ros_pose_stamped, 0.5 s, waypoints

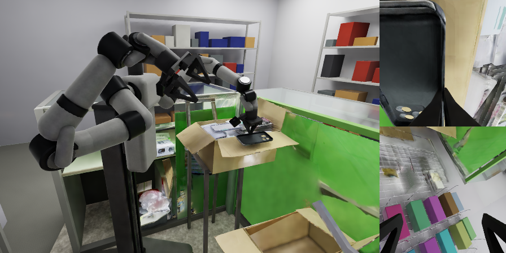R 325 -248 400, 79 3 -62, 28 88 40, 89. L 530 197 113, 9 23 -97, -47 87 16, 2. Base. Camera 389 -792 492, -16 93 -34, 99 17 0
right_pose: {position: {x: 0.3251, y: -0.2479, z: 0.3996}, orientation: {x: 0.218, y: 0.872, z: 0.122, w: 0.421}}
right_gripper: {position: 0.0889}
left_pose: {position: {x: 0.5304, y: 0.1975, z: 0.1131}, orientation: {x: -0.236, y: 0.964, z: 0.102, w: 0.072}}
left_gripper: {position: 0.0020}
base: {forward: 0.0000, left: 0.0000, turn_left: 0.000}

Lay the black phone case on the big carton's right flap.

left_pose: {position: {x: 0.5288, y: 0.1952, z: 0.1071}, orientation: {x: -0.235, y: 0.963, z: 0.106, w: 0.075}}
left_gripper: {position: 0.0000}
base: {forward: -0.0001, left: 0.0001, turn_left: 0.001}
